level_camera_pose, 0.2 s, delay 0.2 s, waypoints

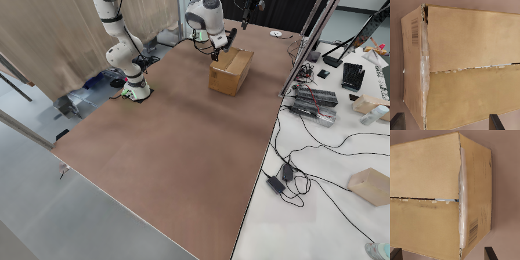R 149 523 946, 24 88 41, -43 48 -77, 80. L 360 514 1304, -24 86 -45, -41 -51 -76, 80. Camera 849, -1 82 58, 100 1 0
R537631487524588541457548423080 L590629576476586455459449424080

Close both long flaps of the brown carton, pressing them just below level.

R535628487525586544458550424079 L587628582476586455459449424079
